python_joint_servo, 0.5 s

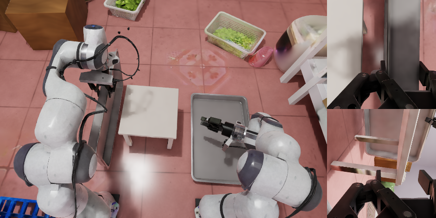R joints -6 2 -19 -151 83 95 -69, 439 -221 241, 35 92 -15, -3 17 98, 62. L joints -30 3 29 -99 1 84 -2, 489 292 380, -32 3 -95, 1 100 3, 51. Camera -11 -3 1259, 45 0 -89, 5 -100 3
right.servo_j([-0.098, 0.041, -0.337, -2.634, 1.454, 1.661, -1.210])
right.gripper.move(0.062)
left.servo_j([-0.530, 0.052, 0.506, -1.733, 0.010, 1.461, -0.030])
left.gripper.move(0.051)

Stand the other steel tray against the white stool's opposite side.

right.servo_j([-0.171, 0.025, -0.410, -2.551, 1.264, 1.721, -1.150])
right.gripper.move(0.044)
left.servo_j([-0.546, 0.016, 0.491, -1.799, 0.049, 1.501, -0.068])
left.gripper.move(0.010)
